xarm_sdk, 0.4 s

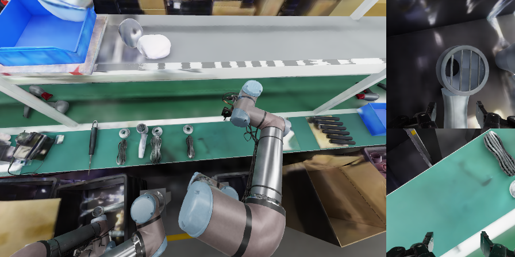R 422 -301 246, 1 0 -100, 55 84 0, 69. L -189 597 -222, 20 15 -97, 97 -19 17, 59. Camera 72 4 988, 39 -9 -92, -9 -99 6
right.set_servo_cartesian([422.1, -301.2, 246.1, -180.0, 0.4, 146.7])
right.set_gripper_position(667)
left.set_servo_cartesian([-188.9, 597.1, -221.8, 170.2, -10.3, 80.8])
left.set_gripper_position(574)

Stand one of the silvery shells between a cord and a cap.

right.set_servo_cartesian([422.1, -301.0, 245.8, -180.0, 0.4, 146.8])
left.set_servo_cartesian([-182.7, 597.9, -257.4, 169.8, -10.2, 80.9])
left.set_gripper_position(578)
